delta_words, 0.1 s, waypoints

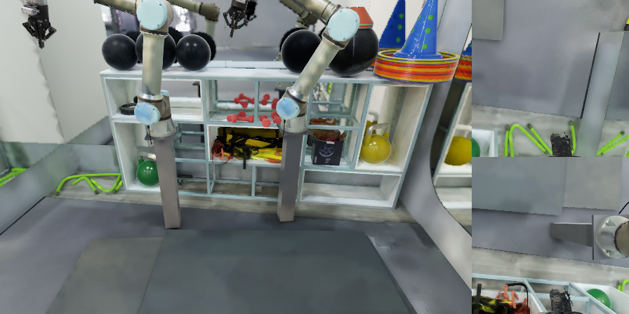R -21 95 1490, -27 96 -2, -96 -27 -6, 0. L -872 131 1371, -25 96 9, -97 -24 -10, 0. Camera 349, 0 45 89, 100 0 0

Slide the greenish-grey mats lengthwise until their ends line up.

R right 2 up 9 near 124 tipnear 3 tipright 2 L right 34 up 10 near 131 tipnear 1
